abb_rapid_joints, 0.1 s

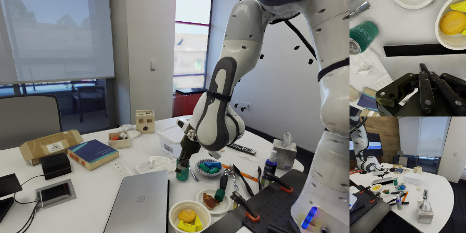R joints 2 26 15 -155 4 199 -39, 438 151 176, 29 17 -94, -72 69 -10, 0. Camera -86 589 653, 74 -58 -34, -60 -80 3
MoveAbsJ [1.5,26.2,15.1,-154.6,4.3,199.3,-38.5], vmax, fine, tool0;
g_MoveTo 0.3;

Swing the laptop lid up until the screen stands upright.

MoveAbsJ [1.6,29.3,15.0,-153.1,2.9,202.2,-40.3], vmax, fine, tool0;
g_MoveTo 0.0;
